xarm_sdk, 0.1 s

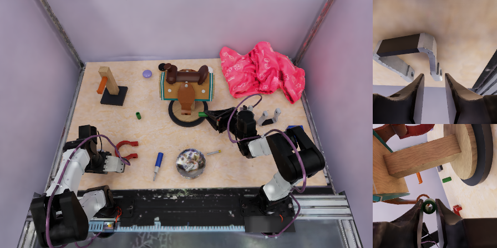R 351 -94 118, 78 58 -25, -30 -1 -95, 19. L 157 387 43, 9 13 -99, -99 6 -8, 28. Camera -161 -26 951, 49 2 -87, 0 -100 -3
right.set_servo_cartesian([350.7, -94.0, 118.1, -104.7, 9.6, -55.9])
right.set_gripper_position(178)
left.set_servo_cartesian([156.6, 387.2, 43.3, -175.3, 8.0, -93.0])
left.set_gripper_position(260)

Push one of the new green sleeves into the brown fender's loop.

right.set_servo_cartesian([353.6, -88.6, 130.5, -101.9, 9.3, -54.9])
right.set_gripper_position(70)
left.set_servo_cartesian([162.7, 357.9, 83.4, -169.4, 3.6, -78.5])
left.set_gripper_position(267)
